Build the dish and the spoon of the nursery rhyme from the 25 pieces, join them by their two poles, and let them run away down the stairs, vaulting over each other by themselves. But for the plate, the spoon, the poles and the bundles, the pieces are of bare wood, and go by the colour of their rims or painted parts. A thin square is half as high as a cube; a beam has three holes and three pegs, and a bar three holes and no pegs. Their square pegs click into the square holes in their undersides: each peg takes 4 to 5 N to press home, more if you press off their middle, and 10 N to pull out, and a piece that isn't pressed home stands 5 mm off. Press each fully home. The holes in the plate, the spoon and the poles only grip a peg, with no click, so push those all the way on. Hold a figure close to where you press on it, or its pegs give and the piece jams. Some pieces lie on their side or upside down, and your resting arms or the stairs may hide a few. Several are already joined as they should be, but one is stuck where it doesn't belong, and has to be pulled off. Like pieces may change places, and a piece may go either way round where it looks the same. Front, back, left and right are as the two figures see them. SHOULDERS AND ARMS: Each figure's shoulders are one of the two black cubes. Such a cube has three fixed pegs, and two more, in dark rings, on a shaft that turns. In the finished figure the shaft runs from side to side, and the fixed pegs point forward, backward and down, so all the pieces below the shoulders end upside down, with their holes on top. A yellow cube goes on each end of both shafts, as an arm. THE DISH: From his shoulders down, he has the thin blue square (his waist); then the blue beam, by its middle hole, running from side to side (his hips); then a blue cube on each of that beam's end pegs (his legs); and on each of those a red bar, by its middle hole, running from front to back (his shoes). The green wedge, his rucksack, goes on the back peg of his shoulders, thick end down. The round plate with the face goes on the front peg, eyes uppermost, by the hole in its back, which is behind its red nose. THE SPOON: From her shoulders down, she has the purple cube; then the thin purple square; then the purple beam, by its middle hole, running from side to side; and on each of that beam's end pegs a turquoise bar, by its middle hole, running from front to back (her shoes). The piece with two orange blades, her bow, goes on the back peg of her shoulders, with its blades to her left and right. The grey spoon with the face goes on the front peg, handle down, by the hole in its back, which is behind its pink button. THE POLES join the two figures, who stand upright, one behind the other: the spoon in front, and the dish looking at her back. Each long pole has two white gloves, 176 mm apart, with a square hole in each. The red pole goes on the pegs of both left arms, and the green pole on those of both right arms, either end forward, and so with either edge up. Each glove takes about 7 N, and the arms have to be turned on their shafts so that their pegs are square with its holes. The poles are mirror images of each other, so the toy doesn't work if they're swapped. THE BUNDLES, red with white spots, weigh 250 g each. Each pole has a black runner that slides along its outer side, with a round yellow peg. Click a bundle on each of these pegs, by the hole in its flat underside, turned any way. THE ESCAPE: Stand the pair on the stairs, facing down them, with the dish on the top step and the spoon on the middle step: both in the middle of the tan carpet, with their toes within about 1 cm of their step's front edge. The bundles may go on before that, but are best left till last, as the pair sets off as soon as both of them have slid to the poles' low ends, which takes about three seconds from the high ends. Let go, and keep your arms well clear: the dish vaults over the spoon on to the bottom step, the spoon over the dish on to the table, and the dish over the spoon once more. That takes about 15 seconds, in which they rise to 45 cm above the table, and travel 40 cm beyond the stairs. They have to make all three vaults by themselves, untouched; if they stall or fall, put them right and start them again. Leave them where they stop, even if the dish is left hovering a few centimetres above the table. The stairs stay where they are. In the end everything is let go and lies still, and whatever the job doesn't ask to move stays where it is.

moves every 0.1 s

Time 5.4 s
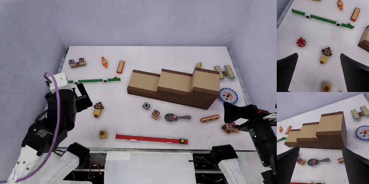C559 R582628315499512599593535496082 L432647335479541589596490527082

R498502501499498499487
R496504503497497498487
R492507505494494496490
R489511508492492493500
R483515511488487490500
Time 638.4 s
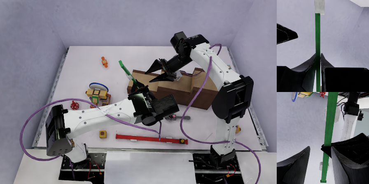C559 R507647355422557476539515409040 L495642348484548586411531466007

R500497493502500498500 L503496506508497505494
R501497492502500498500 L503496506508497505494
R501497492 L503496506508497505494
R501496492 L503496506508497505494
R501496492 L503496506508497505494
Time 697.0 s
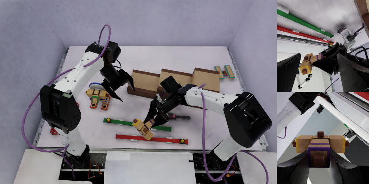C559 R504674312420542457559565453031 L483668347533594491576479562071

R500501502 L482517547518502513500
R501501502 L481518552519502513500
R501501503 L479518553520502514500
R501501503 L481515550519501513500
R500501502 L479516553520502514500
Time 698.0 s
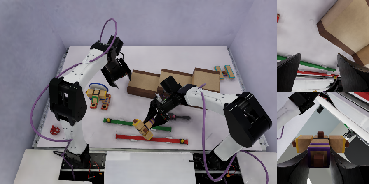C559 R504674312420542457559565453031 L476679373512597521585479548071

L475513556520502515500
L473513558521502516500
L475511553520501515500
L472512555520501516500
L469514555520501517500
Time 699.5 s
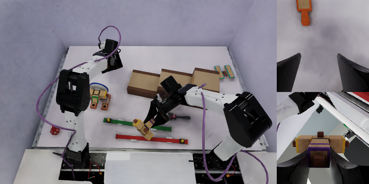C559 R504674312420542458559566453031 L454695410483575564595494532071

L466503532515495513500
L470502529514494511500
L473502524512494509500
L474504522511494509500
L473506519509494508500
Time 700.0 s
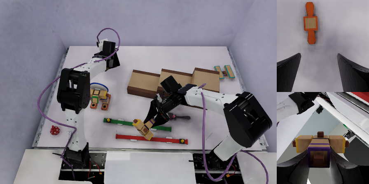C559 R504674312420542458559566453031 L449696418477566571595498532071

L474506517508494508500
L478504513507494506500
L480503513506495506500
L481504513506495505500
L481506513505495505500
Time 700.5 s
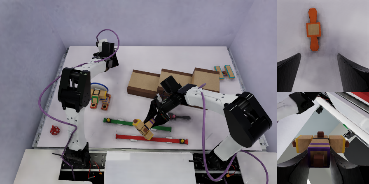C559 R504674312420542458559566453031 L447698420476564573595499532071

L481505514505494504500
L483501513505494504500
L485496513506495504500
L486491513507495504500
L486489514508495503500
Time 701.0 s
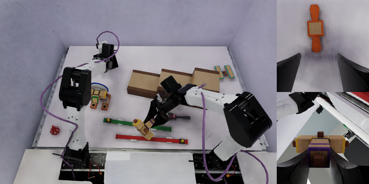C559 R504674312420542458559566453031 L445702420475565571595501532071

L486489514508495503500
L486489514508495503500
L487489514508495503500
L487490513507495503500
L487490513507495503500
L487490513507495503500
L487490513507495503500
L486490513507495503500
L488490513507495503500
L490492510506496503500
L494495507504497502500
L496496506504498502500
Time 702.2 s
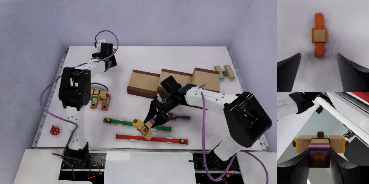C559 R504674312420542458559566453031 L443700422472562573594501535071

L497497505503498501500
L497497505503498501500
L497498504503498501500
L497498504503498501500
L497498504502498501500
L497498504
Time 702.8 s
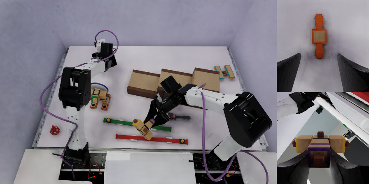C559 R504674312420542458559566453031 L443699422472561574594501535071

L497498504
L497499504
L497499503
L497499503
L497499503
L497499503
L497499502
L496500502
L497500502
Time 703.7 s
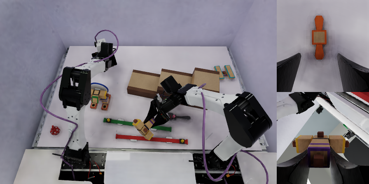C559 R504674312420542458559566453031 L443699423471561574593501536071

L497499502
L497499502
L498499502
L498499502
L497500506
L496500510502497501500
L496501510502497501500
L495502507501497501500
L493505507
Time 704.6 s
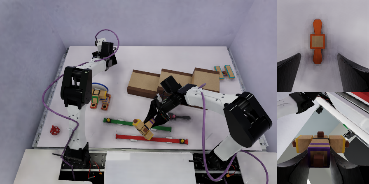C559 R504674312420542458559566453031 L443700426470560574593501537071

L492507511
L492506509
L492508508
L493507507
L494505509
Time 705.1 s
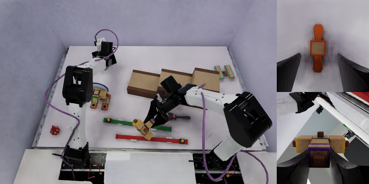C559 R504674312420542458559566453031 L441703429469560574592501538071

L495504508
L495505506
L495505506
L496504506
L496504506
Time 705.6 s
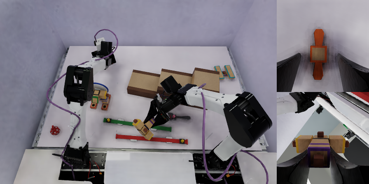C559 R504674312420542458559566453031 L440704431468560573592502539071

L497504506
L498502504
L499502503
hold
hold
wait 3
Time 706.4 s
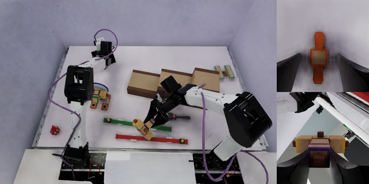C559 R504674312420542458559566453031 L439705432468560573592502539071

hold
hold
hold
hold
L501500500501501500460
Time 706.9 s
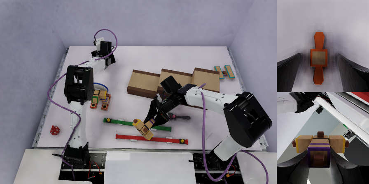C559 R504674312420542458559566453031 L439705432468560574592502538066

L501500500501500500460
L500500500501500500460
L500500500501500500468
L500500499501500500470
L500500499501500500471
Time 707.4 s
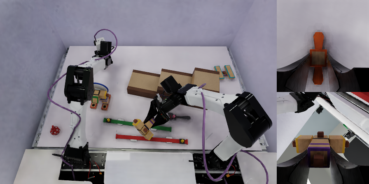C559 R504674312420542458559566453031 L439705433469560574592502538031

L500500499501500500471
hold
hold
hold
L500502498
L500502497
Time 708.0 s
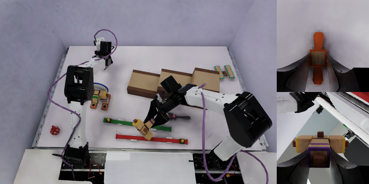C559 R504674312420542458559566453031 L439705433469559575593501538031

L500500498
L500501498
L500501498
L500501497
L500501497
L500501498
L500501497
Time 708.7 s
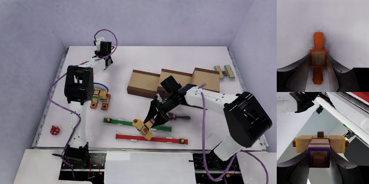C559 R504674312420542458559566453031 L439705433469559575593501538031

L500501497
R500501499502500500490 L500497497
R500501499504500500490 L500494497
R500503498509499500490 L502486496498500499490
R501505497514498499490 L503478494498500498490
R502506496520496500490 L513470485495500492490
R503507496525495500490 L522463477493500486490
R502507495521495500490 L522462477494499486490
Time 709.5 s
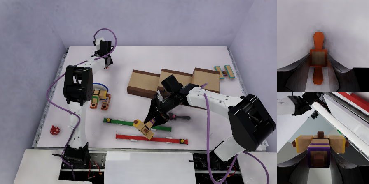C559 R505675313421549463560571464031 L441704429472565571593499538031

R503509495522495499490 L527459474494498482490
R504511496524495499490 L531459472494497480490
R504511496520495498490 L528464476496498483490
R505511497522495498490 L532464472495498482490
R506513498523495498490 L534464468493497481490
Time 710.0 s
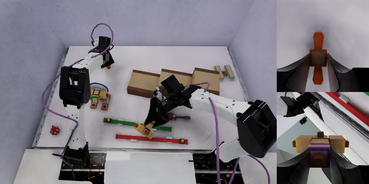C559 R505675312423557472563576483031 L447698421482575564590486541031

R506513498520496498490 L529470470493497484490
R506512499521495498490 L530470464492497483490
R506512501523494498490 L531470461491496483490
R505512502520495498490 L527473465492497485490
R506511502522495498490 L528474459489497485490
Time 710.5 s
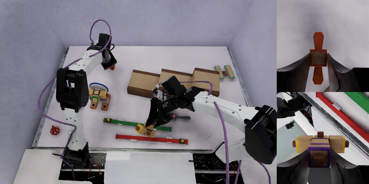C559 R507677313426564481565576502031 L455692412494582557585475546031

R507511504523495498490 L529478454487496484490
R506511504521495498490 L525483456487497486490
R505509506523495498490 L527480452485496486490
R505510508524495497490 L528478450484497485490
R505509507522496497490 L525479454486497487490
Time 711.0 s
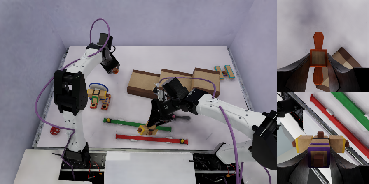C559 R509678313429570491567571521031 L463689400504590544580470553031

R506508509524495497490 L527477452485497487490
R506508511525495497490 L528475449484497486490
R505508511522496498490 L525478452485497488490
R506507512524496497490 L526478449483497487490
R506505515525496497490 L527477447481497487490
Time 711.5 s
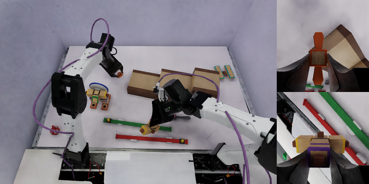C559 R511679315432574502568562538031 L470684389515594531574468559031

R504505514523496497490 L523480452483498489490
R504503516525496497490 L526477449481498488490
R505503518526496496490 L528474449481497486490
R505503515523496497490 L523474456484497488490
R505501518525496496490 L526470456483497487490
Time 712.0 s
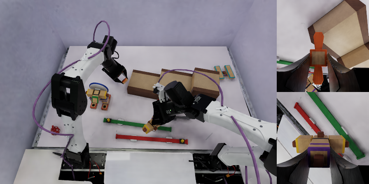C559 R514678319436575515569548554031 L477682377526595515569471566031

R506500521527496496490 L529469454481496486490
R507498523530496494490 L534468454478495484490
R508496525532496494490 L537465456477495482490
R509494528533496493490 L538463461477494481490
R509493529533497492490 L538463466476493481490
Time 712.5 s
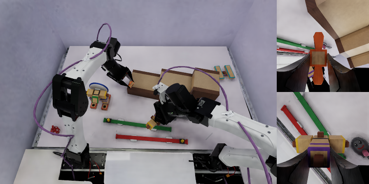C559 R517677323440574531568526569031 L487676366541591498562475575031

R509493530532498492490 L537467470476493482490
R508493528530498492490 L535472474476493484490
R507493526527499493490 L531479477477494487490
R506492523523500495490 L526484480479495489490
R504492520520500496490 L522485482481495491490
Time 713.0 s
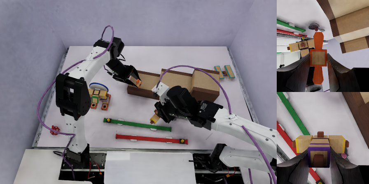C559 R520675329446570546566502575031 L497670362554583486553479582031

R503493518517501497490 L519484484484496492490
R502493516516501497490 L517484486485497493490
R501494515515501498490 L516486486485497494490
R501494514514501498490 L516487486485498494490
R501493514514501498490 L515488485485498494490
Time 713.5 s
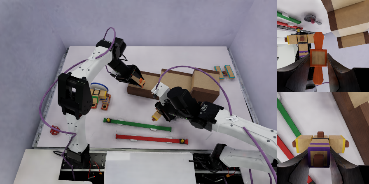C559 R522674331448568552564491576031 L501668361560578482549482585031

R501494513512501499490 L513488486487498495490
R499494511510502500490 L510489487489498496490
R499495510509502501490 L507489487490499498490
R498495509508502502490 L506491488491499498490
R498495508508502502490 L506491488491500498490
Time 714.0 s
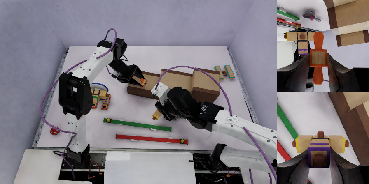C559 R522673332449567554564487576031 L502667361561576480548484586031

R498496508508502502490 L506491488491500498490
R498496508507502502490 L506491488491500498490
R498496508507502501490 L506491488491500498490
R498496508507502501490 L506491487491500498490
R498496508507502501490 L505492487491500498490
R498496508507502501490 L505492487491500498490
R498496507507501502490 L505492487491500499490
R498496507507501502490 L505492487491500499490
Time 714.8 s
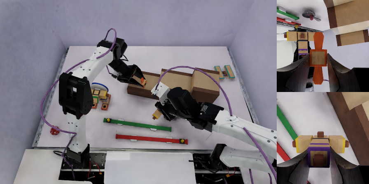C559 R523673333450567555564486575031 L502667361562576480548484586031

R498496507506501502490 L505492488492500499490
R498496506505501502490 L505492488491500499490
R497496506505502502490 L505492488491500499490
R501492512512501498490 L516489484489499497490
R505488518519501494490 L526486481486498495490
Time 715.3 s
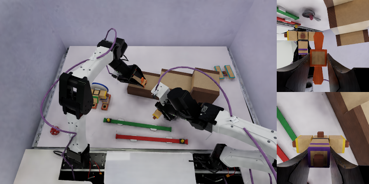C559 R523673333450566557564483575031 L503667360562576480547485587031

R508485522524501491490 L529485479486498495490
R510482525527501489490 L528486479488499495490
R511481526528502488490 L518488485490498496490
R512479526529502487490 L511490489492498497490
R511478525529503486490 L506491490492499498490
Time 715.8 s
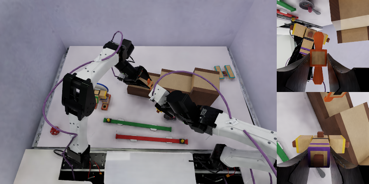C559 R526669339458557570556456570031 L510665357564573477546488588031

R511477524528503485490 L504492489492499498490
R510476523528504485490 L504492488492500498490
R510477522528504484490 L504492488492500498490
R509480520527505483490 L504492488492500498490
R508481518526505482490 L504492488492500498490
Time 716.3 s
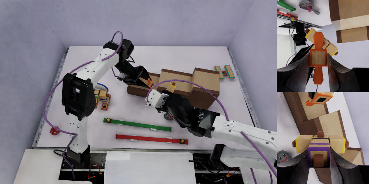C559 R528663345467544584544428554031 L510665357564573477546488588031

R506481515525505481490 L504492488492500498490
R504481513525506481490 L503493489493500499490
R502482509525506481490 L502494491494500499490
R501483507524506481490 L501496494496500500490
R500485503524506481490 L500497497
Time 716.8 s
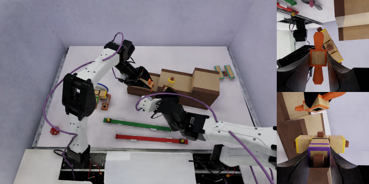C559 R527660347476530592522409535031 L511664355565571473546491588031

R499484500523506481490 L500497498
R498487496523506481490 L500497498
R497489492522506481490 L500498498
R498491489520506483490 L500498499
R500492488518507485490 L500498499
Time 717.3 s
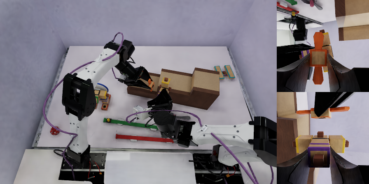C559 R522659345480515597495401514031 L511664355565571473546492589031

R502492489515507488490 L500498498
R504493491512507491490 L500498498
R505495492510506493490 L500498499
R505497492509506494490 L500498499
R503500494507505495490 L500498498
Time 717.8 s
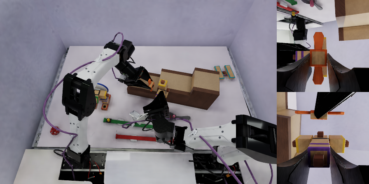C559 R520658342484505598482402502031 L511664355565571473546492589031

R501501496505505496490 L500498498
R502501498503504498490 L500497499
R503499498502504500490 L500498499
R503499498502504501490 L500498498
R503499498501503501490 L500497499
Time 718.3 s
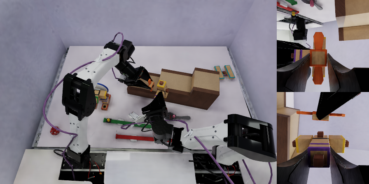C559 R519659342485504599478402500031 L511664355565571473546492589031

R503499498501503502490 L500498499
R503498498501503502490 L500498499
R503498498501503502490 L500497499
R503498498501503502490 L500497499
R503498498501502502490 L500498499
R503498498501502502490 L500498499
R502499498 L500498499
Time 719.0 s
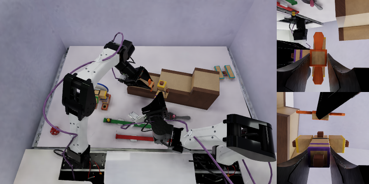C559 R519658342486503599479402500031 L511664355565571473546492589031

R502499499 L500497499
R502500499 L500497499
R502500499 L500498499
R502500499 L500498499
R502500499 L500498500
R502500499 L500498499
R502500499 L500498500
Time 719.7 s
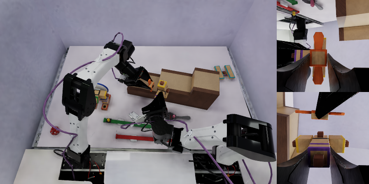C559 R520658342486503599480402500031 L511663355565571472546493589031

R502500499 L500498500
L500498499
L500498499
L500497500
L500498499
L500498499
L501498499
L502497499
L505497498500500498490
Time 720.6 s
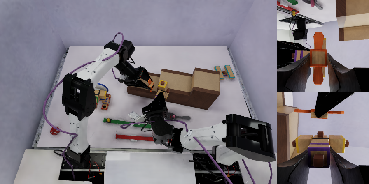C559 R520658341487502599480402500031 L511663355565571472546493589031

L507496497501501497490
L508496497501501497490
L508497497501501497490
L507498498501500497490
L506498499502500497490
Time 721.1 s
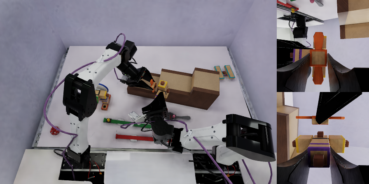C559 R520658341487502599480402500031 L514663353567569471546492588031

L505499498
L505498497
L505497496
L505496496
L504495496
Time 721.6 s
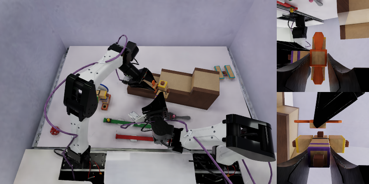C559 R520658341487502599480402500031 L516663353567568471546492588031

L503495497
L502495497
L501495497
L501495497
L500494497
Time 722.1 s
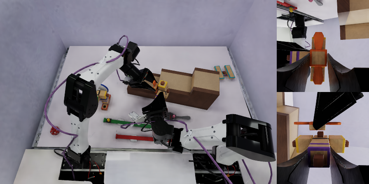C559 R520658341487502599480402500031 L517664352567568471546492588031

L500494498
L499494498
L499494498
L499494498
L499494498
L499494498
L499494498
L500493498
L500494499
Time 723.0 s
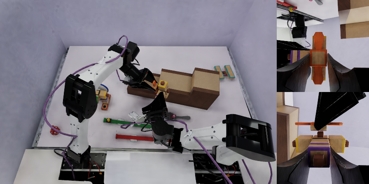C559 R520658341487502599480402500031 L517662352568568472546491588031

L500497500
hold
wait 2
L503501498
L506501497
L508501495
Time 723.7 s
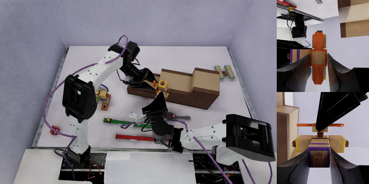C559 R520658341488502599480402500031 L517662352568568472546490588031

L507500496
L504499498
L503498498
R498500500 L502499498
R498500500 L502499498
